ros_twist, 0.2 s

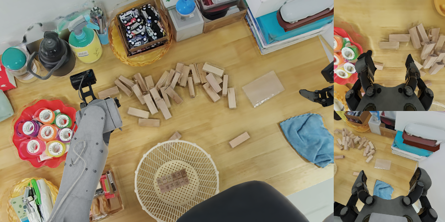R 350 -453 228, 80 21 -56, 26 -96 2, 121. L 555 112 63, 38 -2 -92, -4 -100 0, 83. Camera 209 49 1275, 20 -9 -98, -41 -91 0

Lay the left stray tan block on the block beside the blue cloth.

right_twist: {linear: {x: 0.000, y: 0.000, z: 0.000}, angular: {x: 0.00, y: 0.00, z: 0.00}}
right_gripper: {position: 0.121}
left_twist: {linear: {x: 0.014, y: 0.017, z: -0.019}, angular: {x: 0.00, y: 0.03, z: 0.04}}
left_gripper: {position: 0.083}
